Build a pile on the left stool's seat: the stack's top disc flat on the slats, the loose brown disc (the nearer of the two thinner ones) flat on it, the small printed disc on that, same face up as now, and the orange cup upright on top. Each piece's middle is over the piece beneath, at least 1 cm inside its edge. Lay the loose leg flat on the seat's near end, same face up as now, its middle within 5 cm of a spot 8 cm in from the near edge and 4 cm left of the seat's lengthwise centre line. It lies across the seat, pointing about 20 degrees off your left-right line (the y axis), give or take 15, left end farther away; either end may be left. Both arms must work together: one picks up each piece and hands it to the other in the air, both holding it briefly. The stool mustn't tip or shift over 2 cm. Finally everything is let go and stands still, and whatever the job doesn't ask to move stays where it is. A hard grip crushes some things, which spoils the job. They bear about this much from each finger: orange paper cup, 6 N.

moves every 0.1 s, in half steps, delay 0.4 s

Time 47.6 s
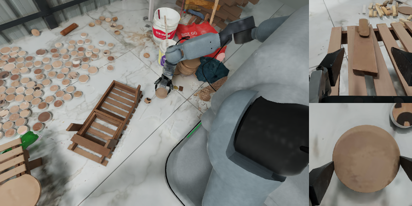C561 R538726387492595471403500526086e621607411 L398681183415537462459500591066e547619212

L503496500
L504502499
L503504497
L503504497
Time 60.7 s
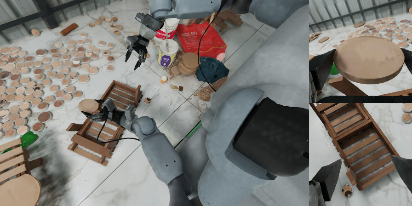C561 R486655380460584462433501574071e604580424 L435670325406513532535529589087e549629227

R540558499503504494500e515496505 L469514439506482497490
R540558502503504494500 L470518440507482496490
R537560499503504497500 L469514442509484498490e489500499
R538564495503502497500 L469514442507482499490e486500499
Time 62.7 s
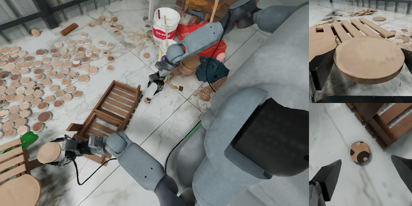C561 R517712380466591475441500581071e614592420 L405680273403517485486503599087e543631231

R504512502 L496506487
R503510500503502500500 L495504488501496499490
R504514499 L495506486
R507516493 L495508486501496499490
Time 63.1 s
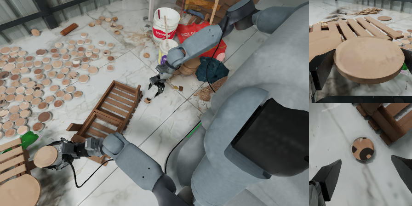C561 R519717379466591476442500581071e614593420 L403681268403518481481502598087e542632232

R504512496e487496501 L498506489
R501506501e489494502 L500504494
L502504496
L503504497
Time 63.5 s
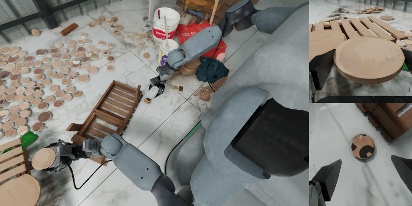C561 R520719379466591477443500582071e613594419 L401681266404519480480501598087e541632232

L503504497
L501504499
L501504499
L501504499
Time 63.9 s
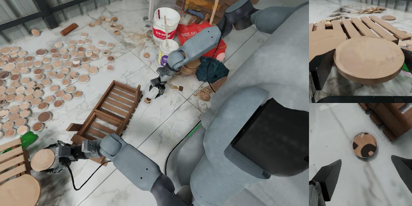C561 R520720379466591477443500582071e612593419 L401681266404519479479501598087e541632232

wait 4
R497508497 L496500493
R493516495 L491500484
R488534489 L481502464
R484546488 L474504448
R485552487 L472504436
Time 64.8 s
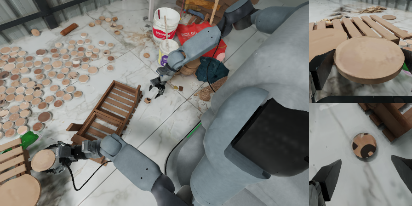C561 R520720379466591477443499582071e611594419 L401682265404519479479500598087e541632232

R488554489 L471504435
R490546492 L471504435
R495536494 L471504435
R497522497 L469506436
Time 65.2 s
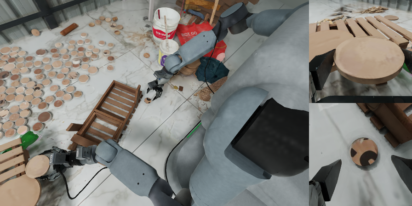C561 R516728376466591477443499582071e606599415 L396682257404519479479500598087e539630229

R502514496 L468504435
R503508497499500499467 L471508438
R503504497499500499467 L473508441
R503502497499500499477 L480516454
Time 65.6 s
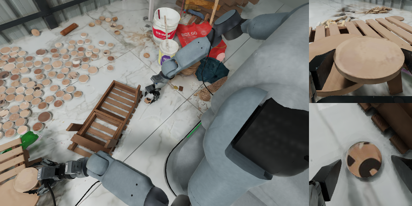C561 R513735375466591477443499582071e602603411 L390683244404519479479500598087e536628226

R502502496499500499490 L483518467
R505490493500500500490 L490522482
R507478493500500500490 L493520490
R509458489 L497514497
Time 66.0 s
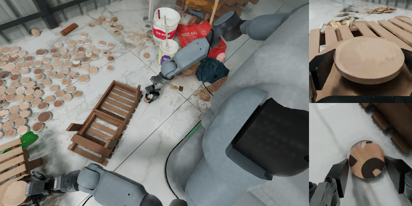C561 R513736375466591477443499582049e602603411 L385685233404519479479500598087e532626224

R508444488 L500510500
R505446485 L500504503500500500515
R505454485 L500502503500500500515
R505472490 L505496506500500500512
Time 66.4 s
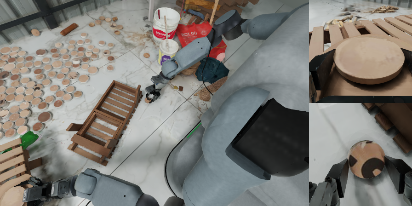C561 R515732374467592478443499582049e604602413 L383688230404519478478501598087e530627225

R500484494 L511494506
R500494497 L525480510
Re490488507 L534470507
Re487486506 L524476508
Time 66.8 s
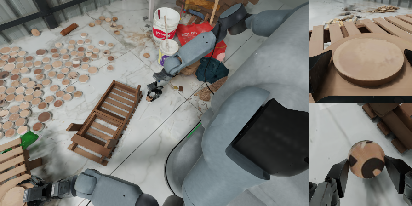C561 R516724373467591477443499582049e607598416 L383689230404519478478500598099e531627225

L515476508
R500498497 L515476505
L515476505
L512482505e520500495
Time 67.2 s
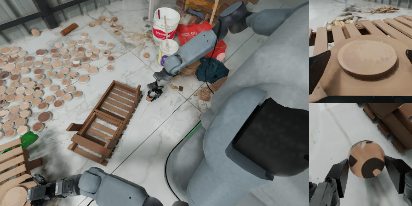C561 R516723373466591477443500582049e607596417 L388685231404519478478500597100e535626222

L511486503e519500497
Re487488504 L507490502
Re484486503 L507490502
L507488502
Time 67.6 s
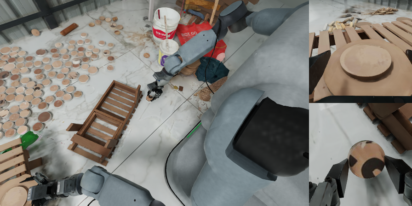C561 R516723372467591477443500582049e606595417 L391680232404519478478500598100e538624219

L508488500
L506490500
L503496500
hold
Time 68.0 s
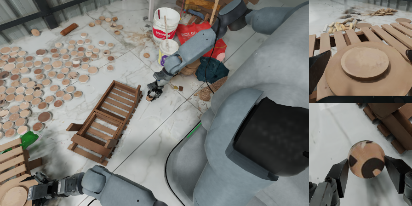C561 R516723372466591477443500582049e604594418 L392678232404519478478500598100e540624219

hold
hold
hold
hold
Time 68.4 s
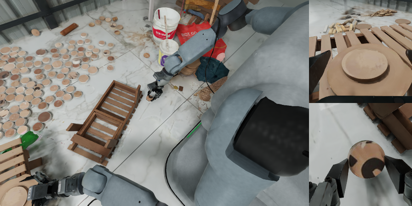C561 R516723372467591477443500582049e604594418 L393676233404519479478500598100e541624218

hold
R500492497 L508500509500502500469
R502484496 L515498516499504501469
R506466497 L527496533496506501478
R506452500 L537496547496508501494
R503442497 L544496557497510500500
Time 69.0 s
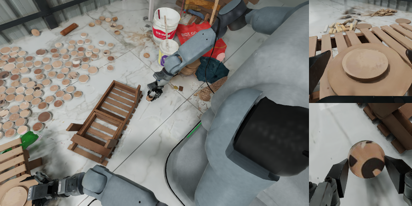C561 R516722372466591477443500582049e604593418 L393676233404519479478500598097e542624218

R505440493 L547494555496510498500
R505438493e507456520 L548492556494510500500
R505438493e502452520 L549494558496510501500
R507440496 L551496556496510501500
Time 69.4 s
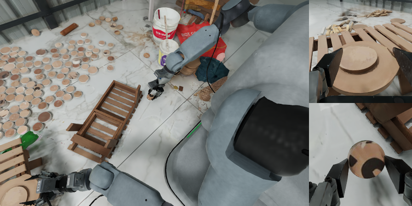C561 R517715371467591477443500582049e606590420 L399675239403518482482503598071e545623217

R512442495 L551494554496510501500
R507440493 L550494555496510501500
R503438494e499450514 L550494555494510500500
R492444497499498501490e487446512 L551494554496510498500
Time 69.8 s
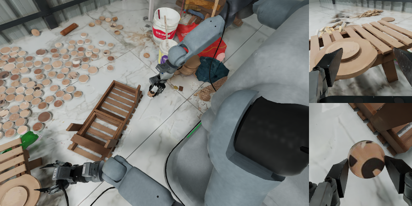C561 R518701370466591477443500582049e608581424 L410674251402516488490508599071e552622215

R483452499 L551494554497510500500e531496502
R469462498497496503490 L552494555496510501500e530498503
R458466498493494504490 L553496552494508500500
R447466510494496505490e459458499 L551496554496510498500
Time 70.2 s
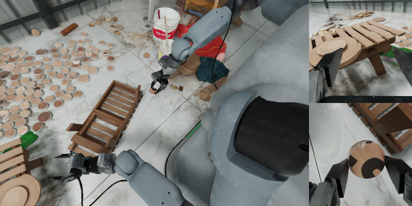C561 R519691369466591477443500582049e610574427 L418673260401516494495511599071e557621214

R445466517497496506490e456454499 L550494555497510500500
R449468519497494503490 L550494555496510501500
R452470516494496503490 L551496556494510500500
R448466517494496505490 L550496555496510498500e498494491
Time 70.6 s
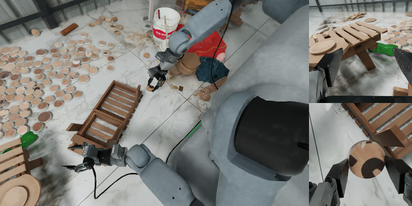C561 R512683367466589471440502580049e606568427 L429671270401515499502515599071e562620214

R448466517494496505490e471474494 L548494556496510498500e492496491
R447466519497496506490e469472493 L545492562494510500500
R449468519498496504490 L545494562496510501500
R450468516496496504490 L544494560497510500500
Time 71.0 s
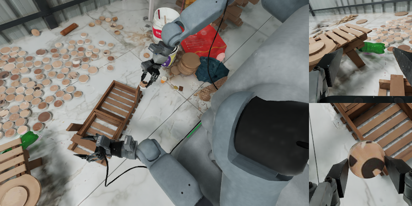C561 R503676369465587466437504577049e599561427 L439670281401515505508519598071e565619214

R445466514494496505490 L541494560497510500500e490506504
R444466513494498505490 L539490564496510501500e483508505
R444468510494496505490 L538490568494510500500
R443472506494496505490 L535490568496510501500
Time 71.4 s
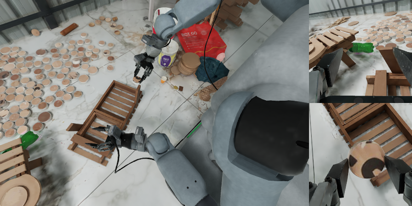C561 R492668371463584461433505574049e593557425 L449668294402516512516524596071e565619214

R440474505494496505490 L532490568496510501500
R442478498493496504490 L531494567497510500500e479516516
R442484493493496504490 L529492568497510500500e472518517
R446492485494496505490 L525492572496510501500
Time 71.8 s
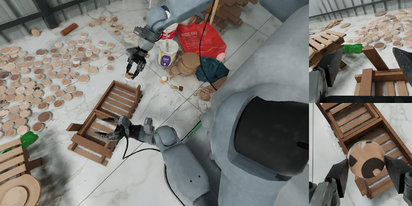C561 R482663371462581456430507571049e587557423 L456667305403516517521527594071e564620216

R447498480494496505490 L523490573496510501500
R452506473493494504490e469544474 L520492573496510501500
R455510471493496504490e470552473 L518492573496510501500e469524531
R461516468493498504490 L513494571497508500500e463524531
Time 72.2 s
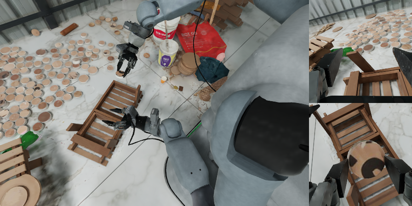C561 R470658368461577449427508568049e579560418 L462665319404516524528531591071e561624220

R469516469494498503490 L510494564497508500500
R478514479496498501490 L508496547497506500500
R484512485 L505498538497506500500
R486512488499500501490e495530488 L502498536e471510516
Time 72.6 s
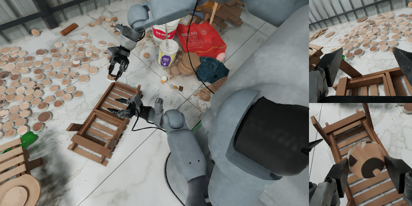C561 R461660361461573444424509564049e572566413 L466664333406516529533535588071e558628226

R489512485e499532490 L503498533e465510515
R491510487496500501490 L503496527499504501500
R493506490 L503498521
R494506497 L501500516
